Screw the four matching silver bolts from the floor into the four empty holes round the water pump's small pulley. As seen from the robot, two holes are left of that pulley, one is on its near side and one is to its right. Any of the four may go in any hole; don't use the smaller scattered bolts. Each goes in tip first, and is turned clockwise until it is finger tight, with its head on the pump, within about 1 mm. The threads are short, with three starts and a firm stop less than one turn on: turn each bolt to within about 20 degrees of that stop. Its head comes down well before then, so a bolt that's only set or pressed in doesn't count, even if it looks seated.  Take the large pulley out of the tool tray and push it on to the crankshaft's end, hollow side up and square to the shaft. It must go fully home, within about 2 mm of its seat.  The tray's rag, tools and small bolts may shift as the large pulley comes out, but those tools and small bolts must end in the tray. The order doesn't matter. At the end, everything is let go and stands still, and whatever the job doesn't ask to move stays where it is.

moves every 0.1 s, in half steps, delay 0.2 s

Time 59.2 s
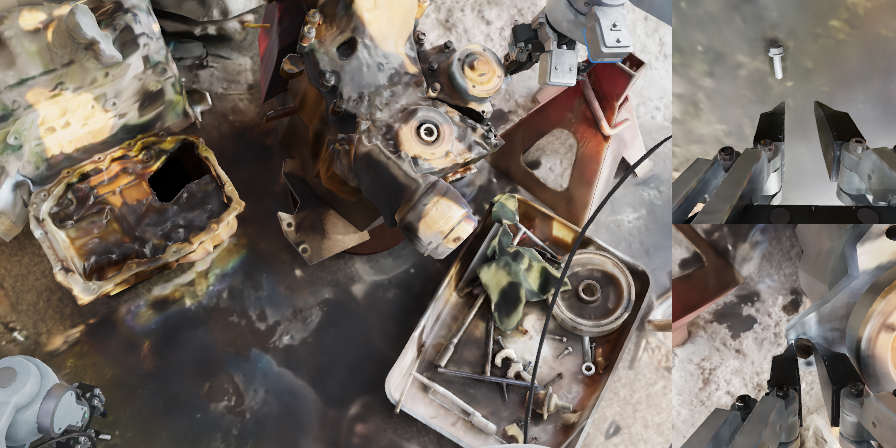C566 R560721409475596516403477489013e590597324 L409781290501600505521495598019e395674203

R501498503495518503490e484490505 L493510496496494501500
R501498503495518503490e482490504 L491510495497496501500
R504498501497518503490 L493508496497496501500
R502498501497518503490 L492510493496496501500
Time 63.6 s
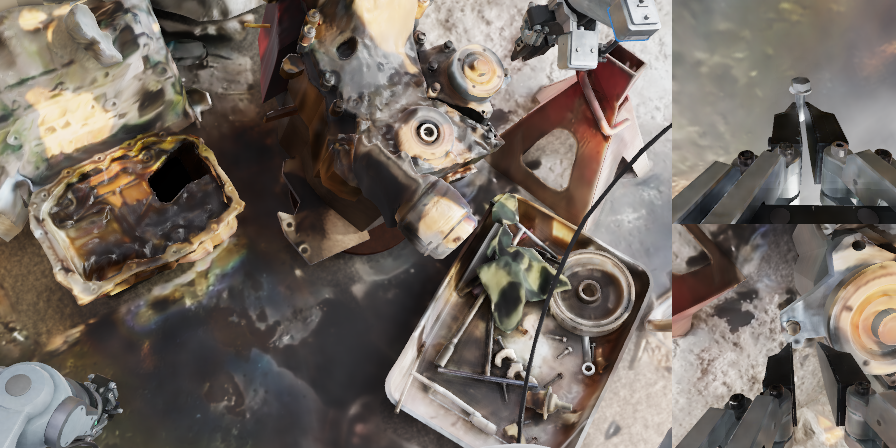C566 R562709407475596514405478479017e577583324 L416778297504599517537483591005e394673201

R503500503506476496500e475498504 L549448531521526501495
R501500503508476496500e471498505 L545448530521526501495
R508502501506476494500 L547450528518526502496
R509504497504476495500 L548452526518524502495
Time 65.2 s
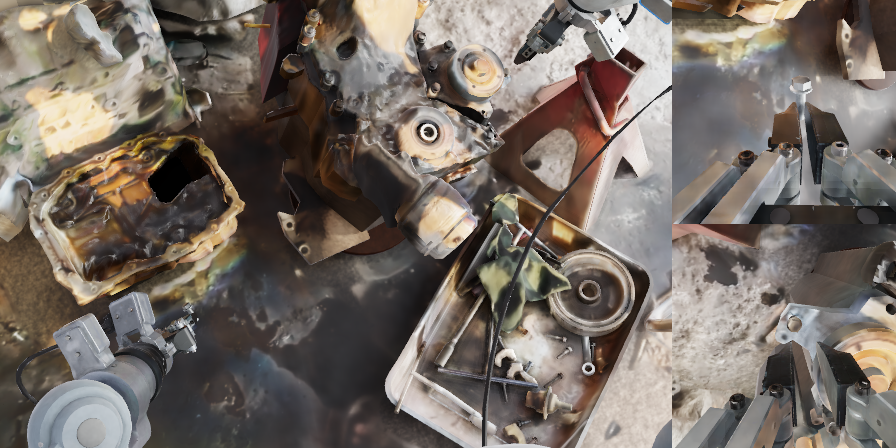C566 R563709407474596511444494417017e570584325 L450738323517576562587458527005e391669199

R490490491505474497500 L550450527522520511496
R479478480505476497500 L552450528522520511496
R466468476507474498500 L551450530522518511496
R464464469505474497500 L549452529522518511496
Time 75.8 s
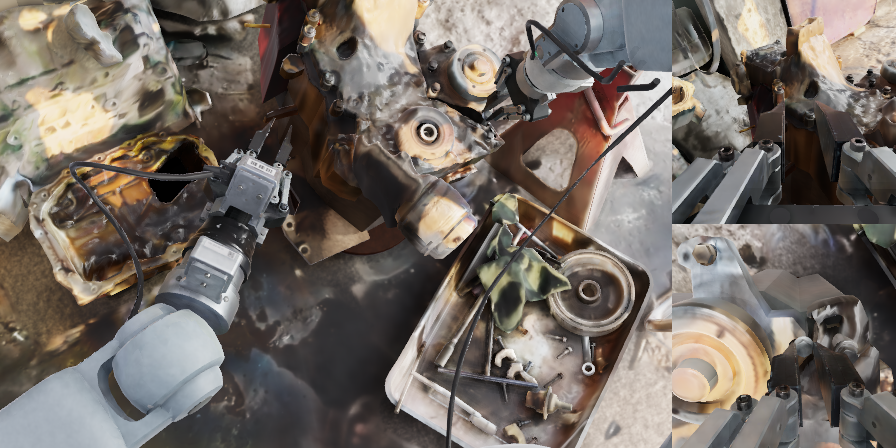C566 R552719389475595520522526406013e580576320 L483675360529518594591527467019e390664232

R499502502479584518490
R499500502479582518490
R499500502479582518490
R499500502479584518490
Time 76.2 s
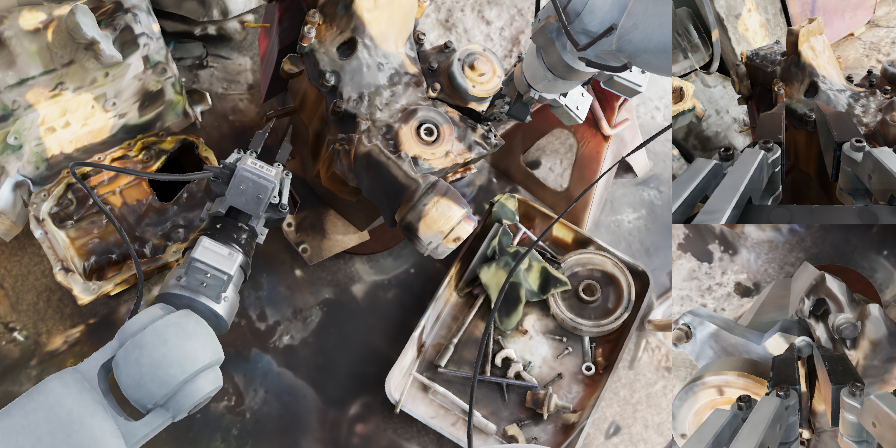C566 R551720390476595521458509410013e586578319 L483675360529518594591527467019e390664232

R501498503479584518490
R501498503481582519490
R501498503481582519490
R501500503480584516490
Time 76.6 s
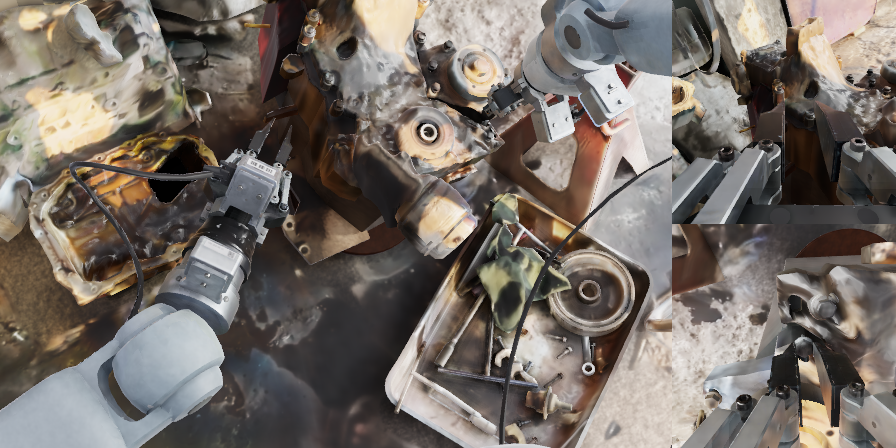C566 R551720390476595520412488453013e593582317 L483675360529518594591527467019e390664232

R501500503480584516490e507506498
R501500503488546511490
R502500501497508503490
hold
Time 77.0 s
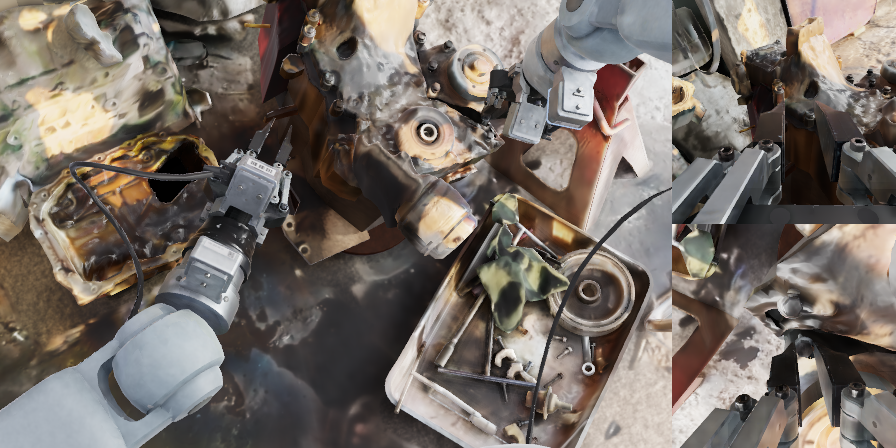C566 R551720390476595521404474512013e596584317 L483675360529518594591527467019e390664232

hold
hold
R501498503500500500514
R502498501500500500505
hold
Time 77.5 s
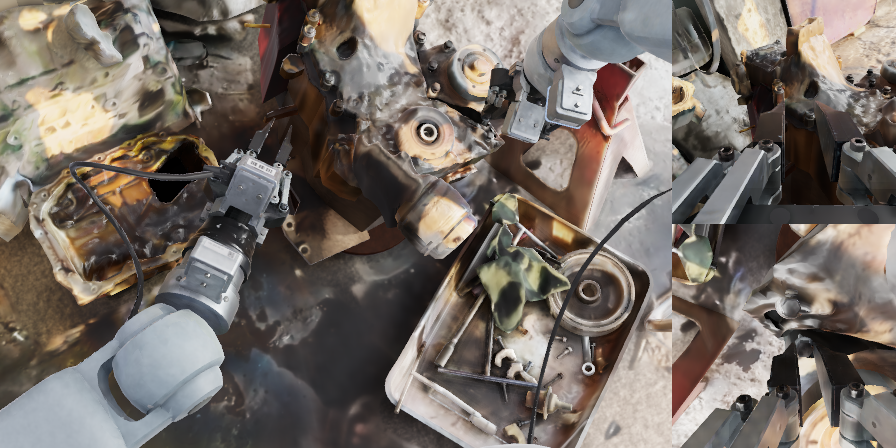C566 R551720390476595520405473513013e596584317 L483675360529518594591527467019e390664232

hold
hold
hold
hold
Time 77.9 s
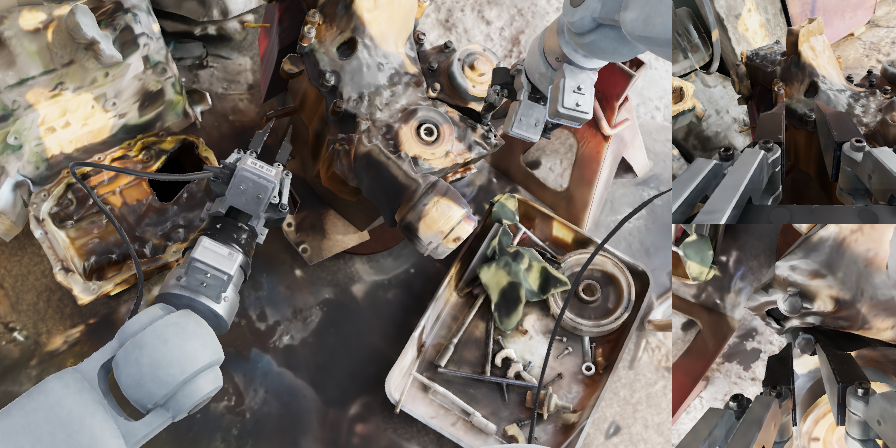C566 R552720390476595520405473514017e597584316 L483675360529518594591527467019e390664232

R503486497
R506472494
R511452491
R518438485
R530460472501496496529
R542488457501490492529
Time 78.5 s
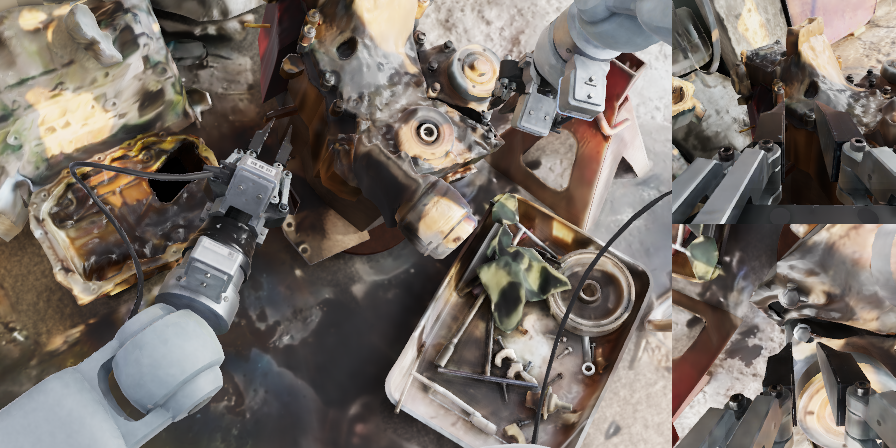C566 R554713388476595520405473514017e600580313 L483675360529518594591527467019e390664232

R546506444499490491520
R545502446499490491506
R545502447499488491500
R545502447499488491500
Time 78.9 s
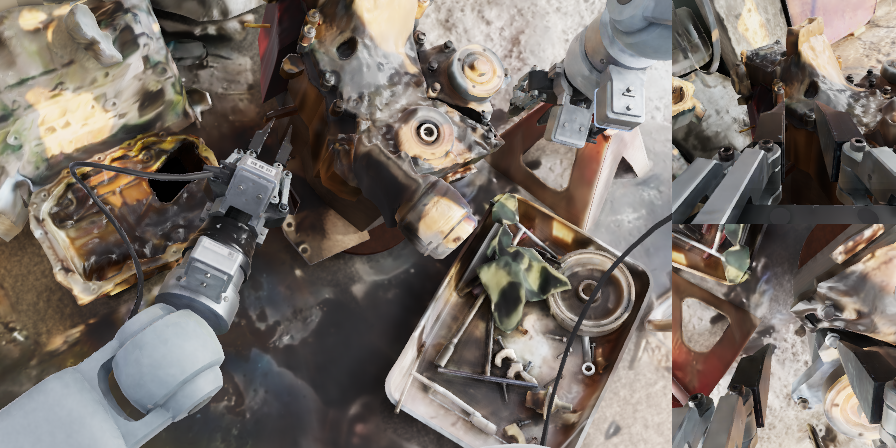C566 R562709380481596520403479507045e607576306 L483675360529518594591527467019e390664232

R543504447498490493500e516480472
R544504445496488492500e511476472
R549508449497488491500
R546510450499490491500
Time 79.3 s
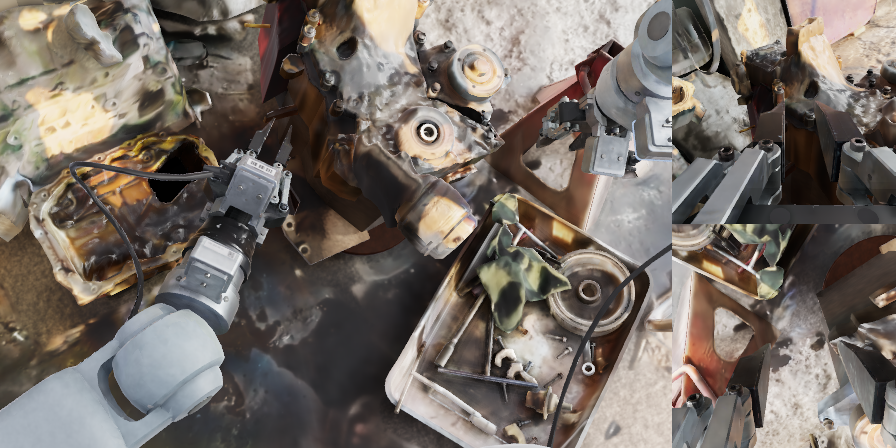C566 R572710370485597517401485498046e612573299 L483675360529518594591527467019e390664232

R544522449498490493500
R540530454496488492500e497490495
R539540460496488492500e487494508
R540544463497488491500
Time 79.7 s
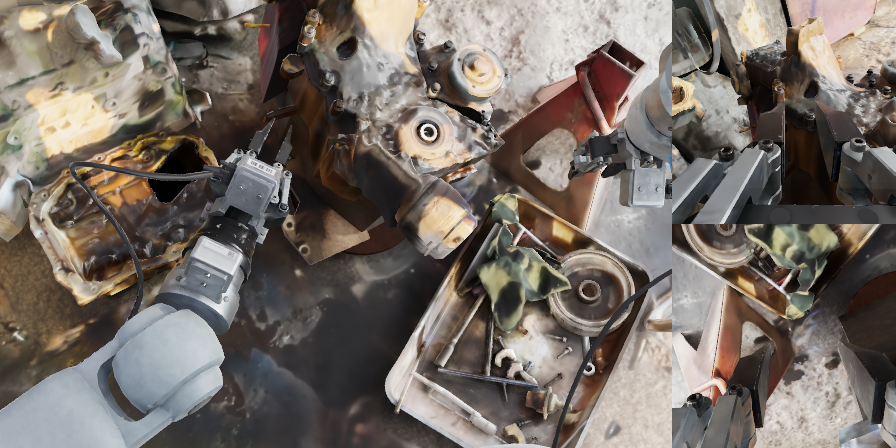C566 R582713361490598515401492490046e615572295 L483675360529518594591527467019e390664232

R537554464497490491500
R532558468496490492500
R528562473496488492500
R525562481496488492500e489532532
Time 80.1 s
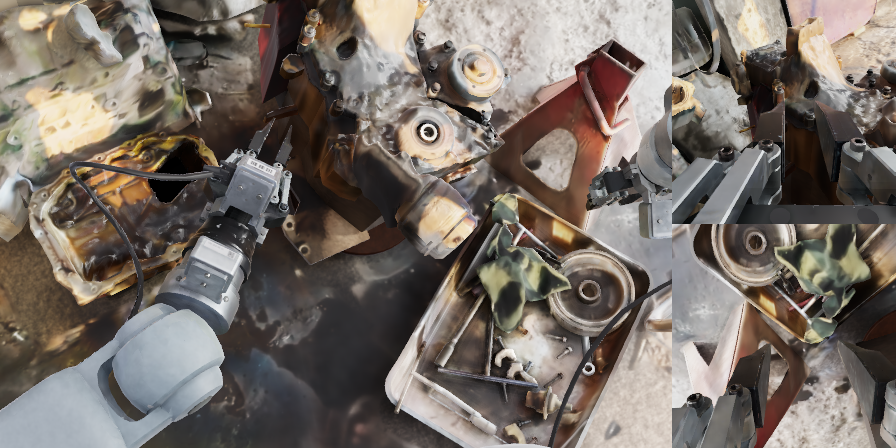C566 R590722354496599513402498481046e614574297 L483675360529518594591527467019e390664232

R521564486496490492500e486536537
R521564488497488491500
R520564492497488491500
R519566494497488491500
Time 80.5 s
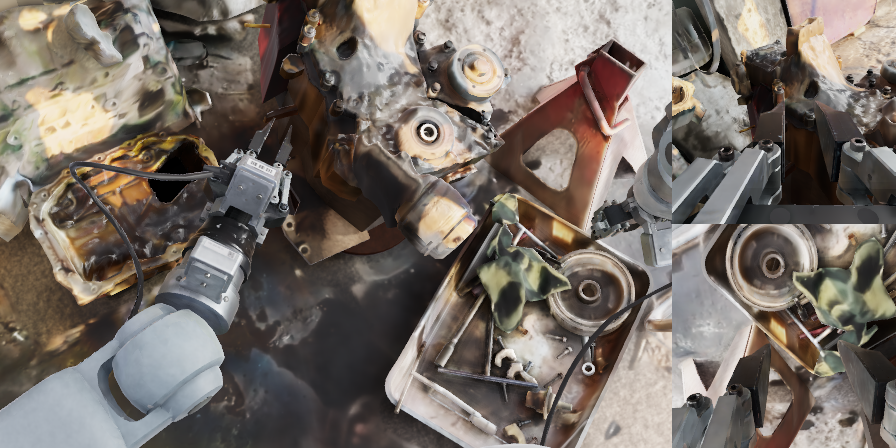C566 R594735350500599510404503472046e613581303 L483675360529518594591527467019e390664232

R518566496497488491500
R517566493496488492500
R517566493496488492500
R519568494496488492500
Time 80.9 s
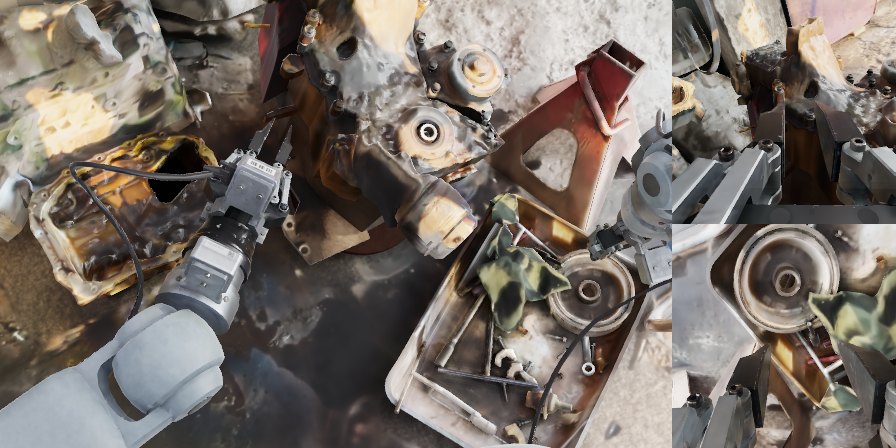C566 R598749348505600508407508464046e609590311 L483675360529518594591527467019e390664232

R516562495496488492500
R516552497496490492500
R509540499497492495500
R504522501
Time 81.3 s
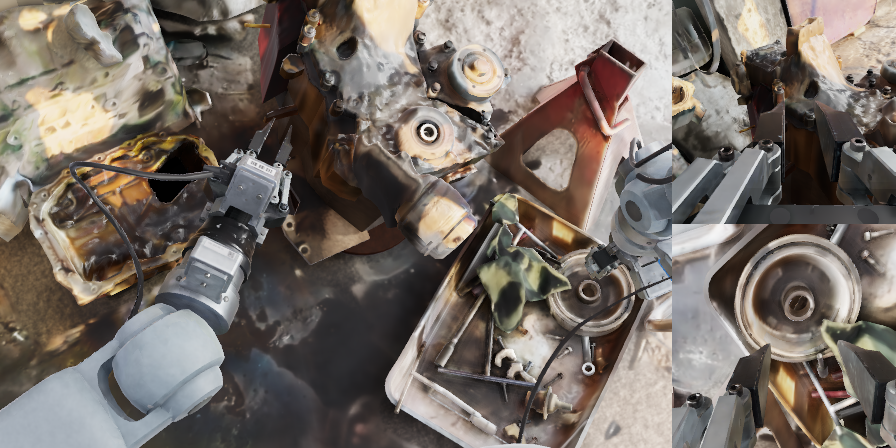C566 R602762346510599506411512456046e604599317 L483675360529518594591527467019e390664232

R504520499499496497500
R504522501
R504522499499496497500
R504516501
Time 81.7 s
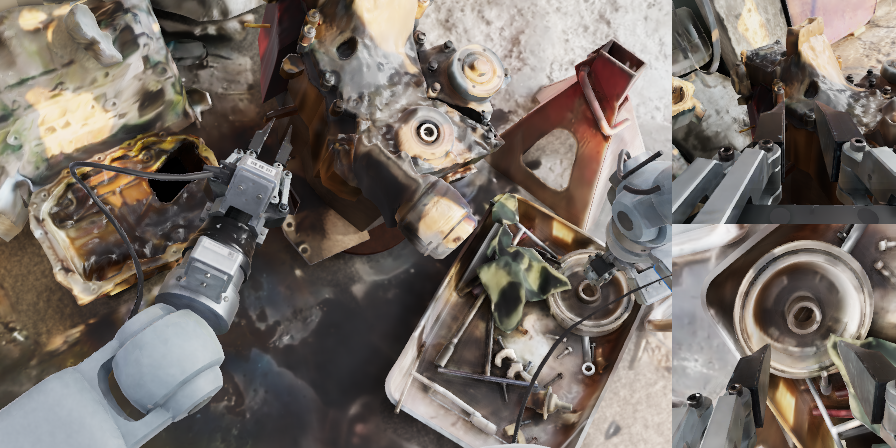C566 R603767345512599505413513453046e601604320 L483675360529518594591527467019e390664232

R501514503501496498500
R502514501
R502516501498496499500
R502514501
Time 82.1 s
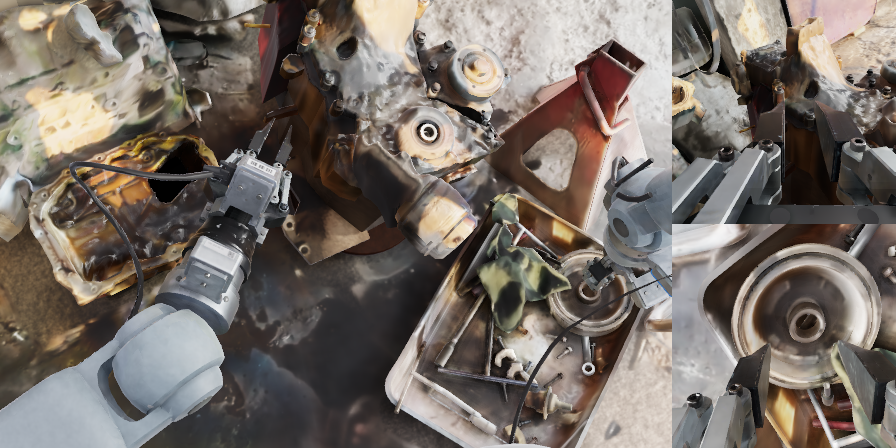C566 R604770345514599505414514451046e599607321 L483675360529518594591527467019e390664232

R501508503
hold
R497500503
R497500503
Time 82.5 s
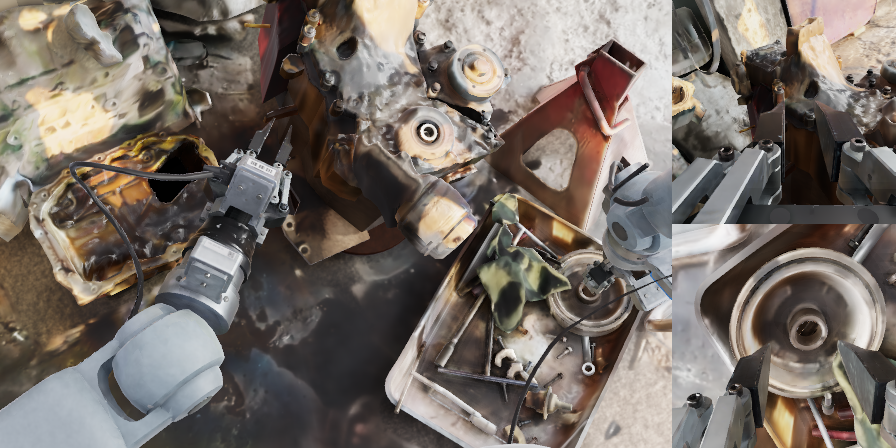C566 R605772345514599504415514450046e598609322 L483675360529518594591527467019e390664232

R497500503
R497500503
hold
hold
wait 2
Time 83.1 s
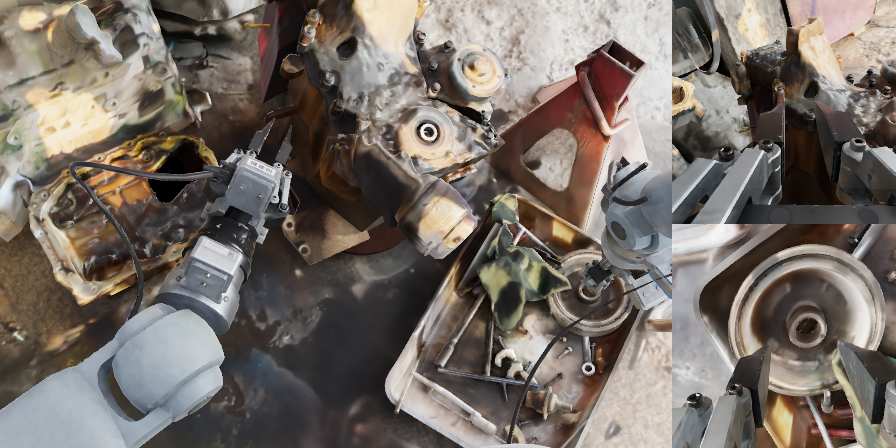C566 R604772345514599504415514449046e597610322 L483675360529518594591527467019e390664232

R496522501499500491500
R491540503497502484500
R487530502497500491500
R501524503499500491500
R510526501497502489500
R503528499497500491500
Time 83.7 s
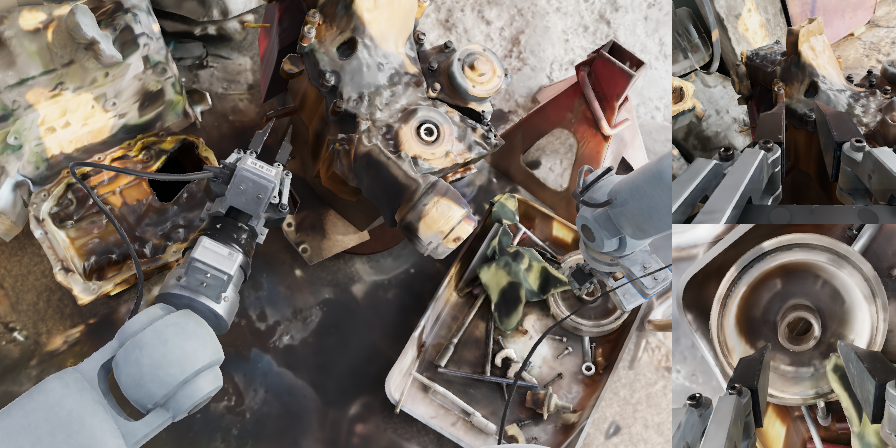C566 R603778346521598503416520450046e591616325 L483675360529518594591527467019e390664232

R503520503498500493500
R506516500
R506514502
R506514500
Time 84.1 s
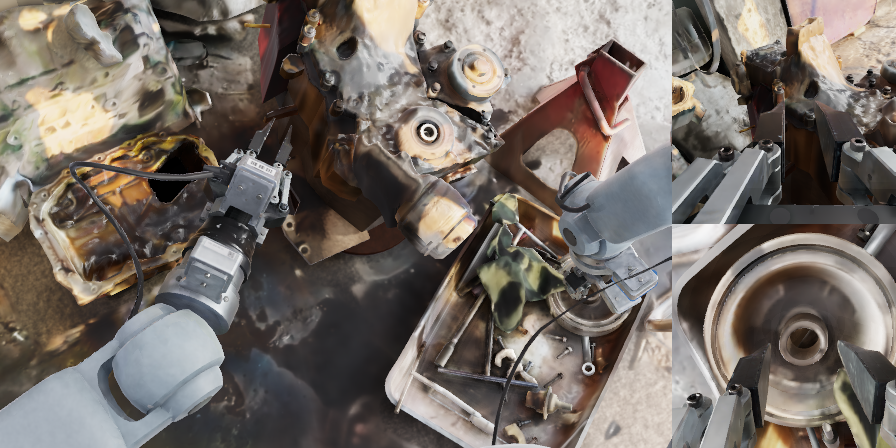C566 R603783346527596501417524449046e587621327 L483675360529518594591527467019e390664232

R504514499e484512505
R503512499e482510504
R506508500
R509504499501500498460
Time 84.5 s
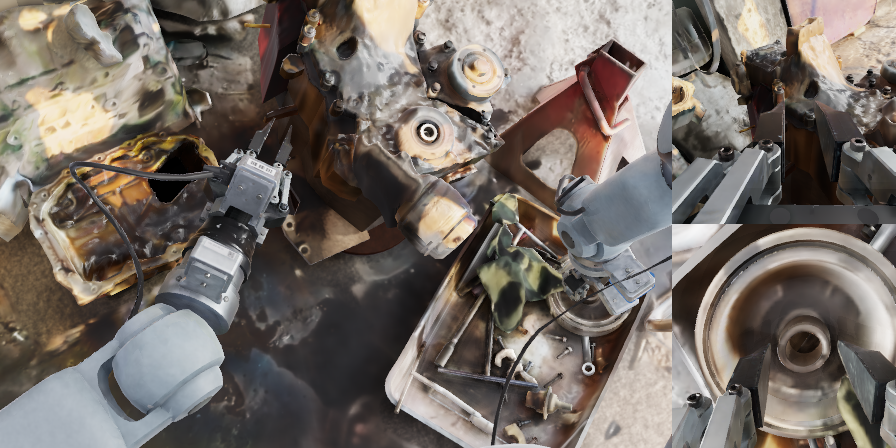C566 R604786346527596501417524449046e585624327 L483675360529518594591527467019e390664232

R504502499500500500460
R504500499500500500465
R504500499501500498465
R504500499501500498465
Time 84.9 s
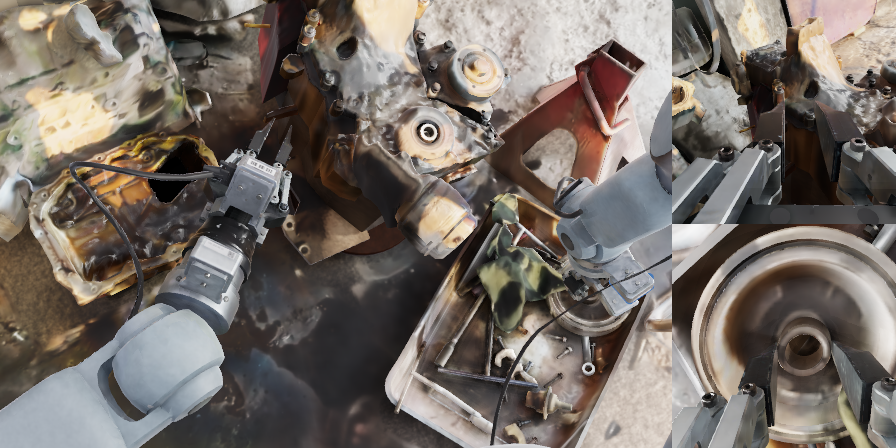C566 R604787346527596501417524449036e584625327 L483675360529518594591527467019e390664232

R504500499
R504500499
R504500499
R504500499
R504500499
R504500499
R504500499
R504500499
R504500499
R504500499
R504500499
R504500499
R504500499
R505488497
R506476496
R511452491
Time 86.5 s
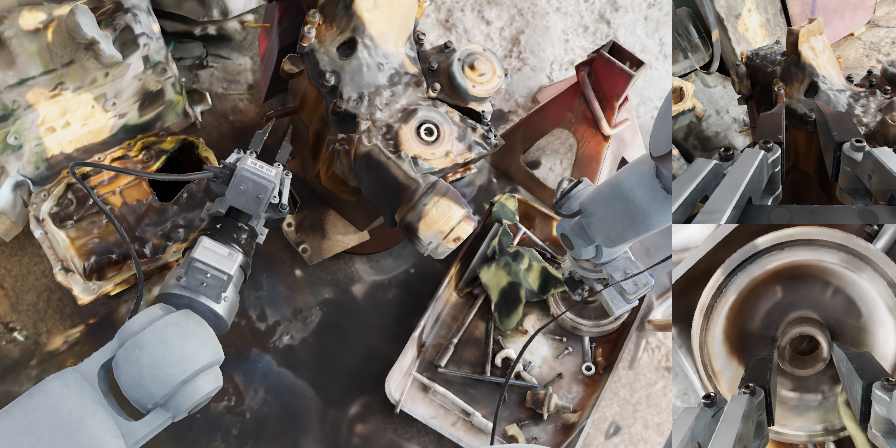C566 R604787346527596502417524449036e584624327 L483675360529518594591527467019e390664232

R518436491
R522420490
R524410485
R501404498501498504490
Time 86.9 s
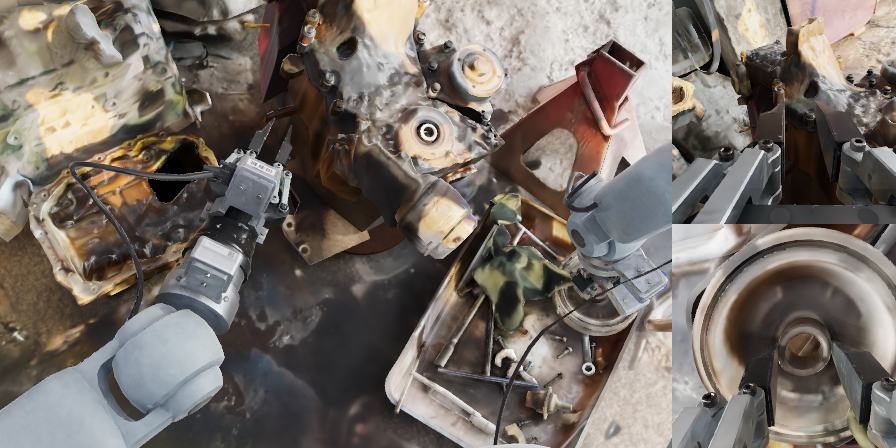C566 R605777344527596502417524449036e587615326 L483675360529518594591527467019e390664232

R475402517501492509490
R461400529503490511490
R463400530504490512490
R465402524503492511490
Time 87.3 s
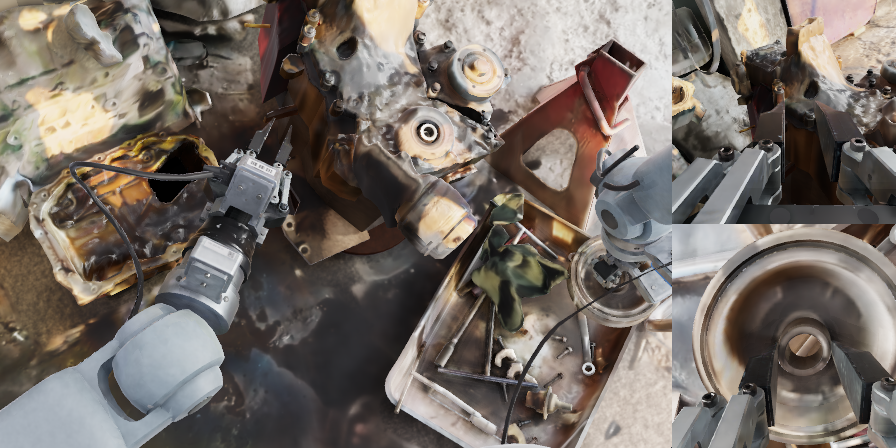C566 R605759344523597502418521446036e593598322 L483675360529518594591527467019e390664232

R463402522503492511490
R452406530505490510490
R444410536505490510490
R436414536503488509490
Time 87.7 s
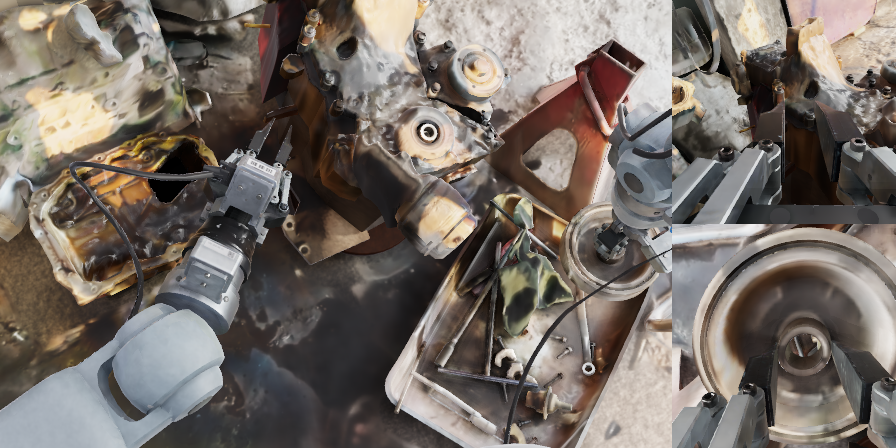C566 R597740348515599505421515441036e596581315 L483675360529518594591527467019e390664232

R433418537505488510490
R427422537507488511490
R422426537505488510490
R417428540505488510490e468456483
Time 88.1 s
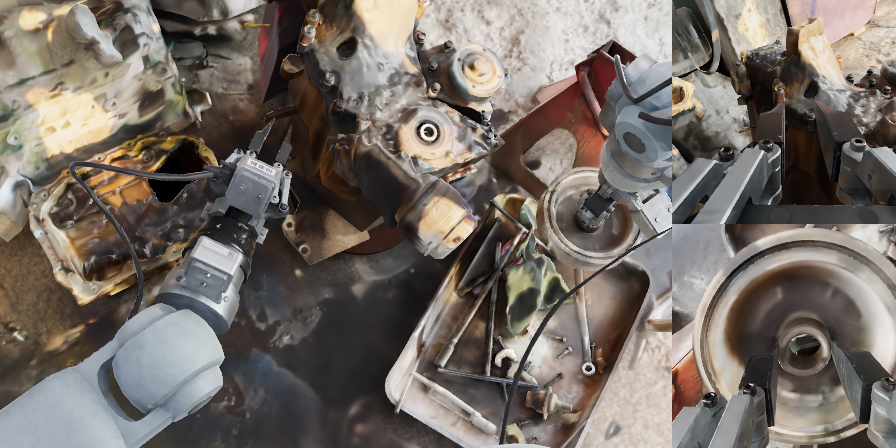C566 R585725353507599508425510435036e595569309 L483675360529518594591527467019e390664232

R414428543507488511490e465458484
R414430543510488509490
R413434541509490511490
R409434539507490511490
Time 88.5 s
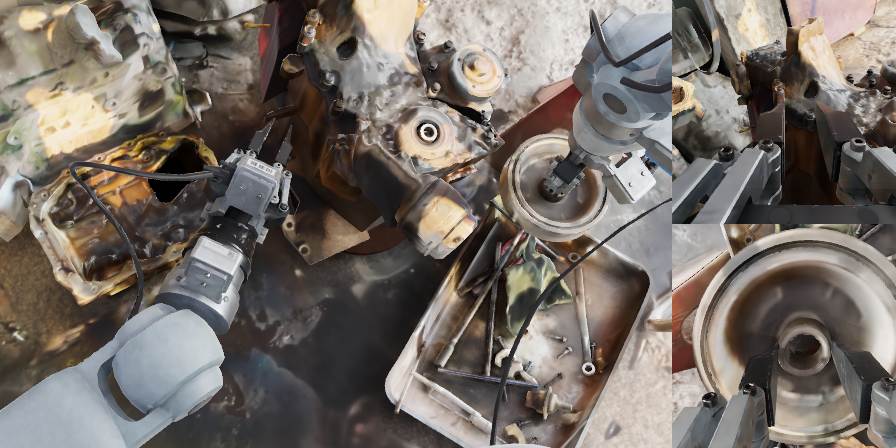C566 R569712359499599510429507429036e590561306 L483675360529518594591527467019e390664232

R410432542507488511490e461470489
R418438544509488511490e461472489
R429446544510490509490
R457464528506494506490
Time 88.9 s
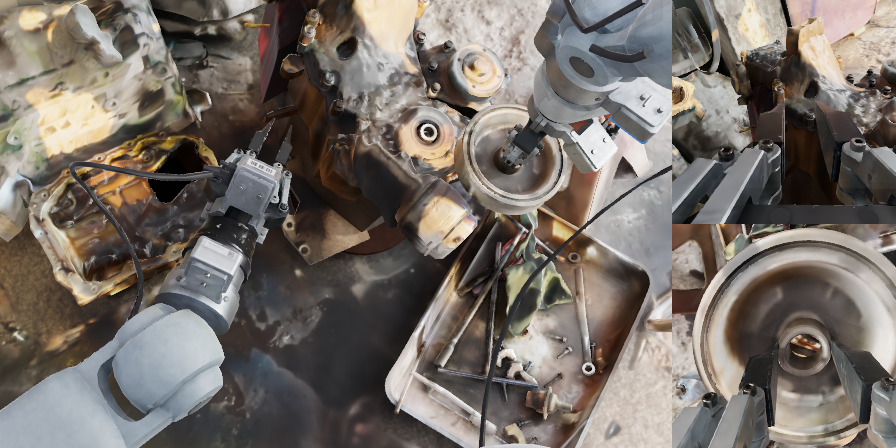C566 R551700365490599513435503424036e584556304 L483675360529518594591527467019e390664232

R455466527508494509490
R446462530510492509490
R453466529508492509490e485488495
R455476529505496504490e470492503
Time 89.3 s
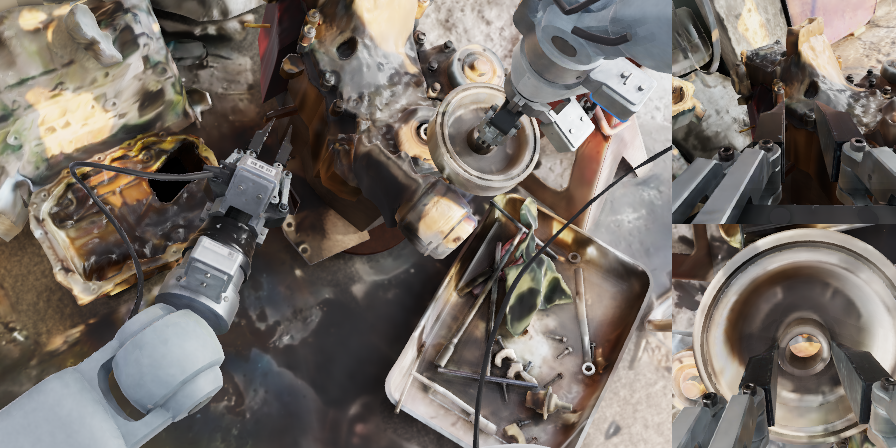C566 R544697368486598514438503421036e581555304 L483675360529518594591527467019e390664232

R459486529
R457488528
R467496523
R479506518
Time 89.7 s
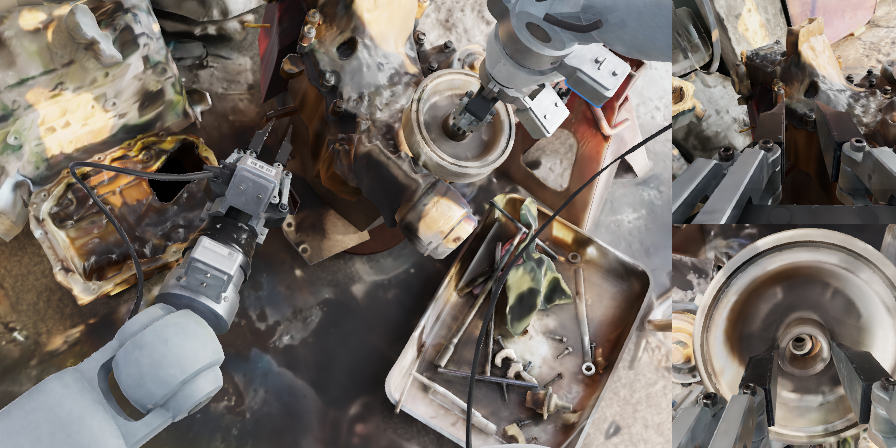C566 R537695371484598515440503420036e577555305 L483675360529518594591527467019e390664232

R487508515
R485504512
R483500513
R483500513e486500504
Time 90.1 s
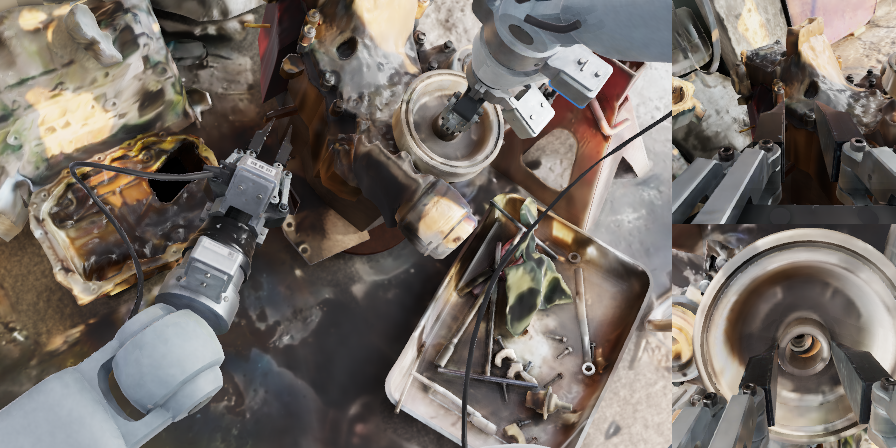C566 R535698373484598516440503420036e575557308 L483675360529518594591527467019e390664232

R485500514e486500504
R487500513
R490496511
R491490510
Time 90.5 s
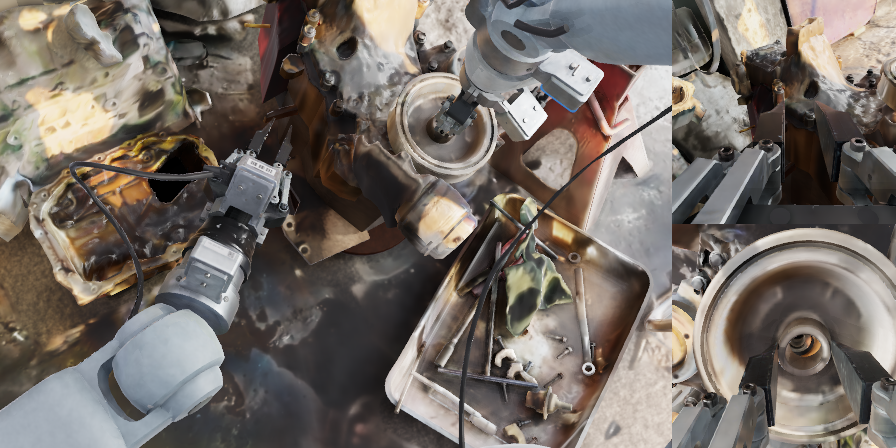C566 R533701373484597516440503420036e573558309 L483675360529518594591527467019e390664232

R490490511
R490490511
R490490511
R490490511
R491490510
R491490510
R491490510
R491490510
R491490510
R491490510
R493492508
R496494505
hold
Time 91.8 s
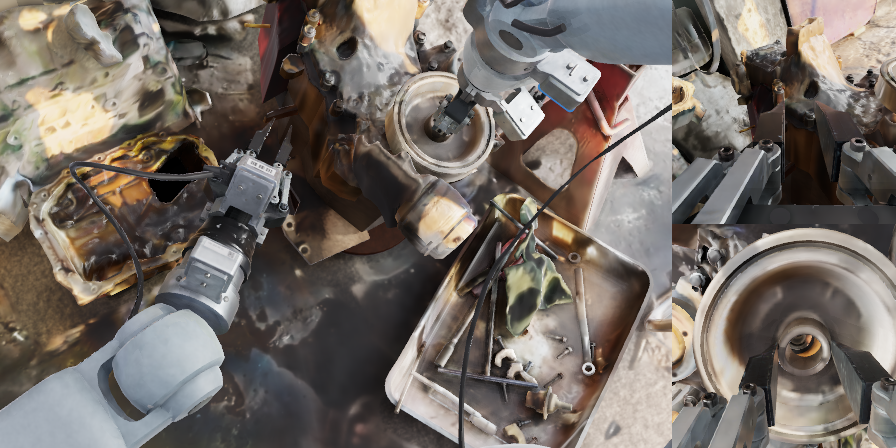C566 R532700374483597516440503420036e572558310 L483675360529518594591527467019e390664232

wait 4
R499504502
R498508506497500501490
R498512506
R499514504
R499514504
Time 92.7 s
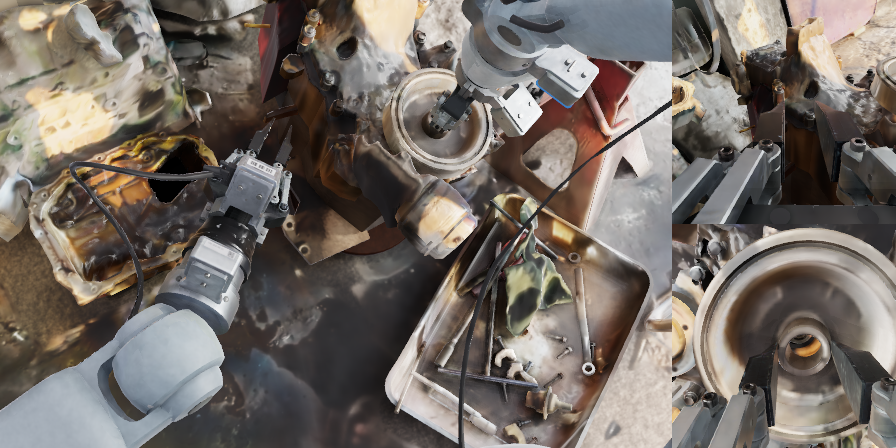C566 R532700375483597516440502420036e572559310 L483675360529518594591527467019e390664232

R497514503
R497512503
R497512501
R497512501
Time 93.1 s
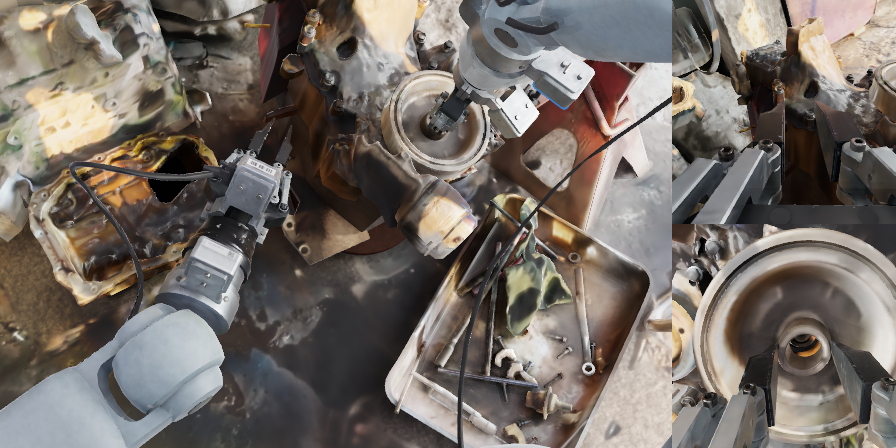C566 R531702376483597516440502420036e572560311 L483675360529518594591527467019e390664232

R497512501
R497510501
R498506499
R500506500
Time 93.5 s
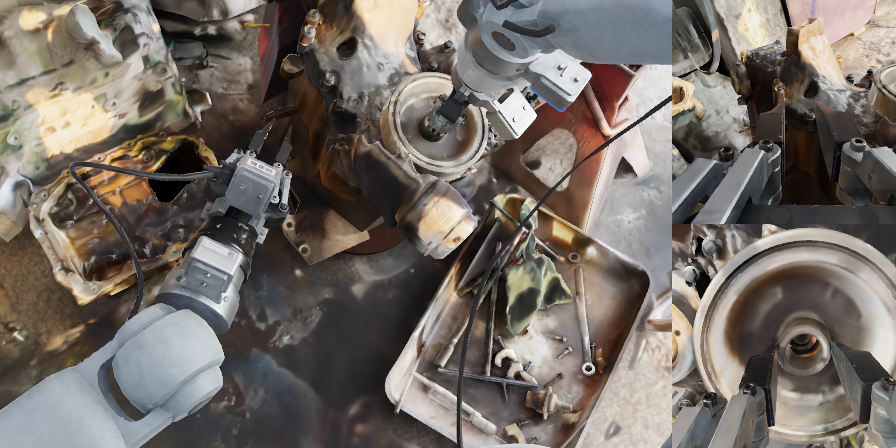C566 R531704376483597516440502420036e571561312 L483675360529518594591527467019e390664232

R500506500
R498506499
R498506499
R500504500
R500504500
R498504499
R498504499
R500504500
R500504500
R498504499
R500504500500500500514
R500504500500500500511
R500506500500500500509
R506512489
R506510489
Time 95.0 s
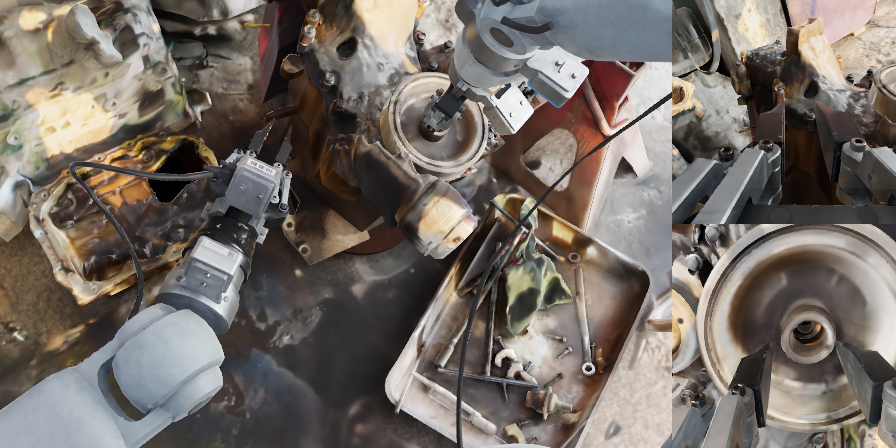C566 R530703378482597517440503420044e571561312 L483675360529518594591527467019e390664232

R505506491
R504504495
R506488496
R508474494
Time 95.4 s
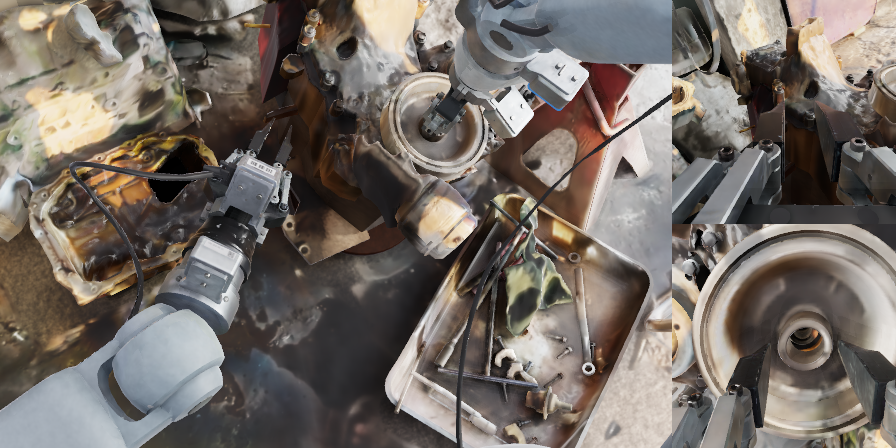C566 R530704377482597517440503420046e571561312 L483675360529518594591527467019e390664232

R513442492
R519420487
R521408488
R521410486
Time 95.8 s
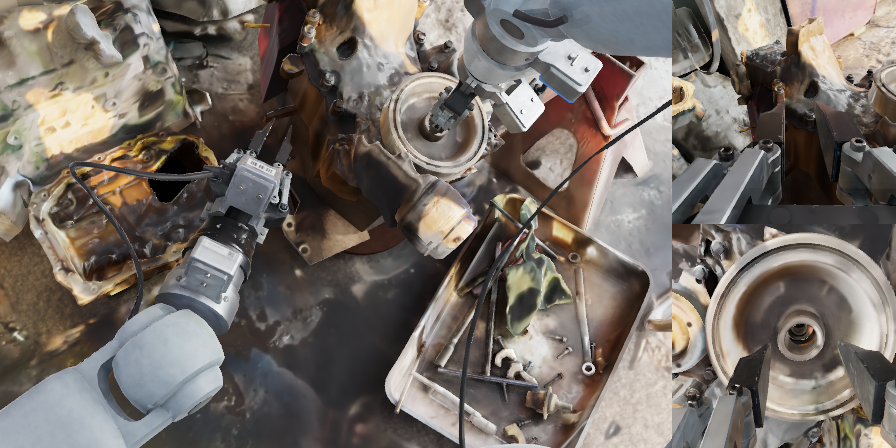C566 R533696375483597516440502420046e573556308 L483675360529518594591527467019e390664232

R513448492
R504484499e494488487
R503502497e488496498
hold
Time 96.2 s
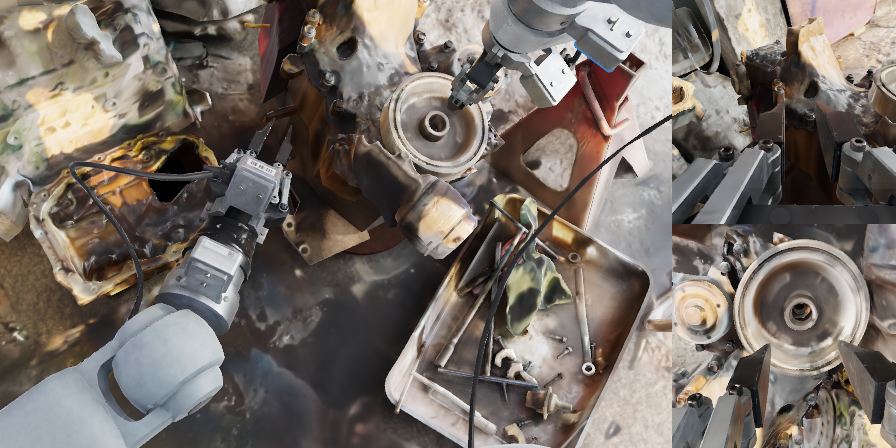C566 R536682373482597516440503420046e577549299 L483675360529518594591527467019e390664232

hold
hold
hold
hold
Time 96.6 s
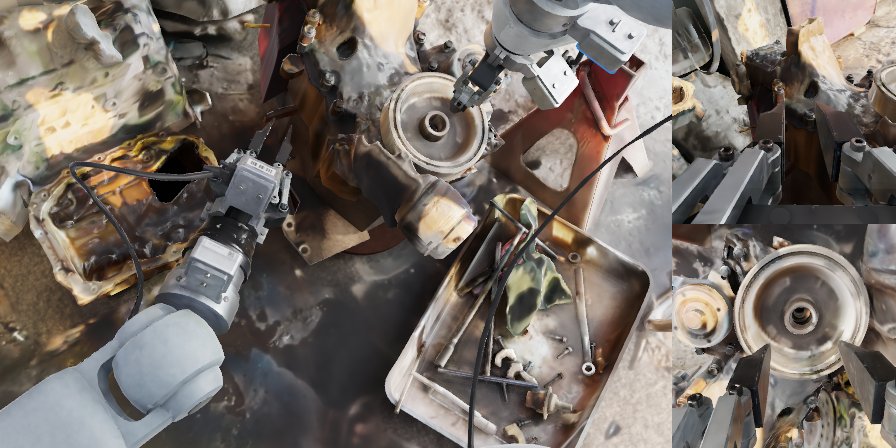C566 R536682373483597516440503420046e575548299 L483675360529518594591527467019e390664232

hold
hold
hold
hold
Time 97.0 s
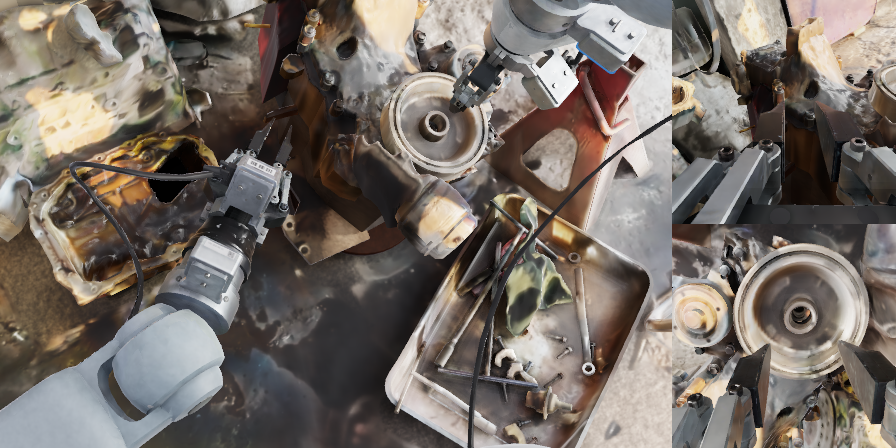C566 R536682373483597516440503420046e575548299 L483675360529518594591527467019e390664232

hold
hold
hold
hold
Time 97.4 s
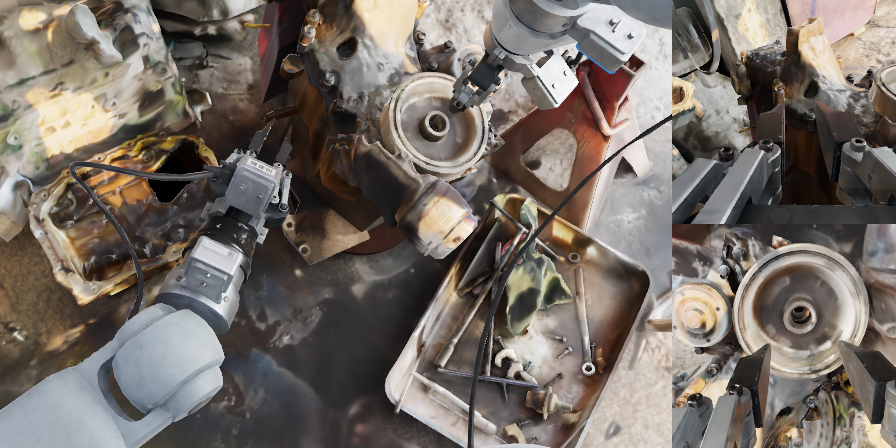C566 R536682373482597516440503420046e575548299 L483675360529518594591527467019e390664232

hold
hold
hold
hold
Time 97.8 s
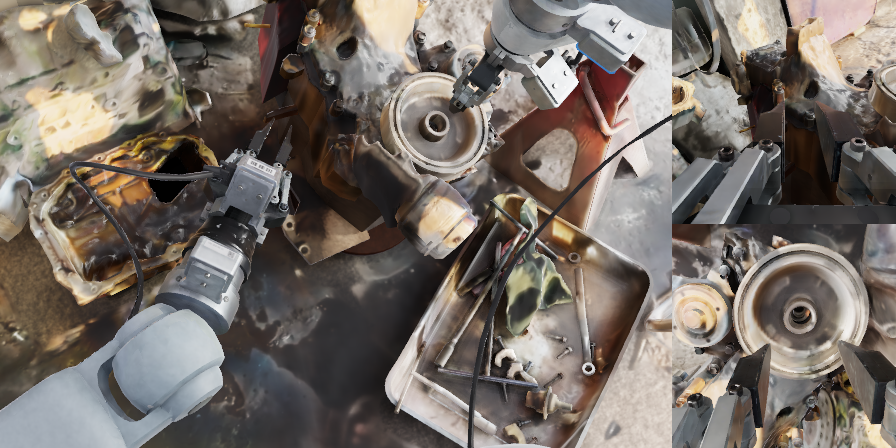C566 R536682373482597516440503420046e575548299 L483675360529518594591527467019e390664232

done
